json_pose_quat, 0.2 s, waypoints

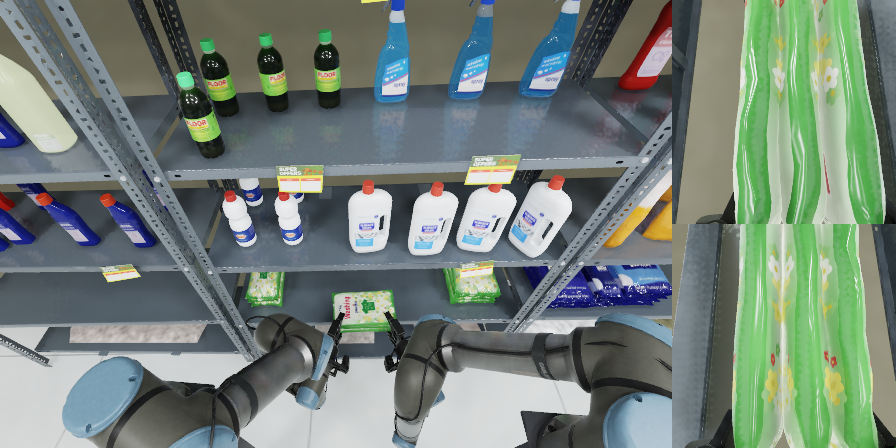R 468 -82 63, 86 51 5, -5 0 100, 77. L 455 81 63, 94 -34 3, 4 1 -100, 76. Camera -112 -3 1227, 67 10 -74, 9 -99 -5
{"right": {"position": [0.468, -0.082, 0.063], "rotation": [0.367, 0.335, 0.603, 0.624], "gripper": 0.077}, "left": {"position": [0.455, 0.081, 0.063], "rotation": [0.420, -0.393, 0.573, -0.584], "gripper": 0.076}}

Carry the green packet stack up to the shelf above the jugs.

{"right": {"position": [0.467, -0.081, 0.066], "rotation": [0.364, 0.338, 0.604, 0.623], "gripper": 0.037}, "left": {"position": [0.455, 0.080, 0.068], "rotation": [0.418, -0.393, 0.572, -0.586], "gripper": 0.037}}
